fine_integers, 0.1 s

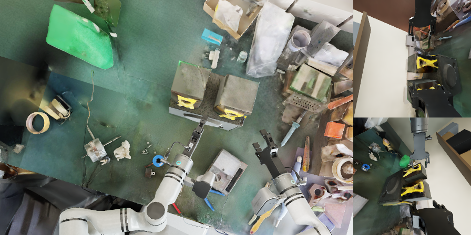R 496 -40 458, 57 64 -52, 59 12 80, 64. L 457 142 457, 86 -3 -51, -51 -10 -85, 64. Camera 380 193 1592, 6 3 -100, 45 -90 0
49603,-3983,45796,13470,22132,14365,6362,45651,14225,45696,-16783,15499,-9866,6420

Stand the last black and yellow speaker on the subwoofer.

done
